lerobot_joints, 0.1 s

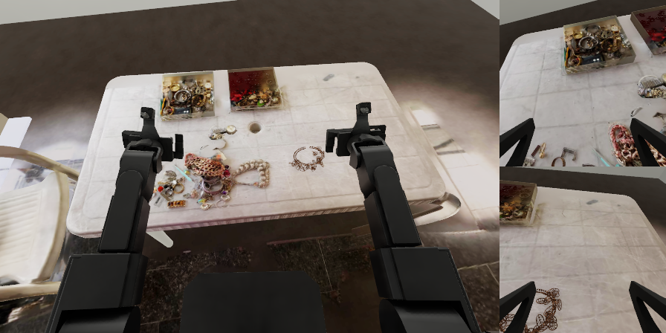R joints -6 8 0 -86 0 0 33, 616 -270 150, 86 -9 -50, -2 -99 14, 99. L joints 6 -8 0 85 0 0 -34, 612 269 136, 84 9 -53, 1 -99 -14, 99. Torso joints 20. Base. Camera 217 27 650, 50 -2 -87, -2 -100 1
{"right_j1.pos": -6.5, "right_j2.pos": 7.9, "right_j3.pos": -0.4, "right_j4.pos": -86.4, "right_j5.pos": 0.5, "right_j6.pos": 0.0, "right_j7.pos": 33.4, "right_grip.pos": 99, "left_j1.pos": 6.4, "left_j2.pos": -8.1, "left_j3.pos": 0.0, "left_j4.pos": 85.0, "left_j5.pos": -0.3, "left_j6.pos": -0.2, "left_j7.pos": -33.8, "left_grip.pos": 99, "t1.pos": 20.0, "forward.pos": 0.0, "left.pos": 0.0, "turn_left.pos": 0.0}

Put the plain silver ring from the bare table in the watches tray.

{"right_j1.pos": -6.5, "right_j2.pos": 7.9, "right_j3.pos": -0.4, "right_j4.pos": -86.4, "right_j5.pos": 0.5, "right_j6.pos": 0.0, "right_j7.pos": 33.4, "right_grip.pos": 99, "left_j1.pos": 6.4, "left_j2.pos": -8.1, "left_j3.pos": 0.0, "left_j4.pos": 85.0, "left_j5.pos": -0.3, "left_j6.pos": -0.2, "left_j7.pos": -33.8, "left_grip.pos": 99, "t1.pos": 20.0, "forward.pos": 10.3, "left.pos": 0.9, "turn_left.pos": -0.4}
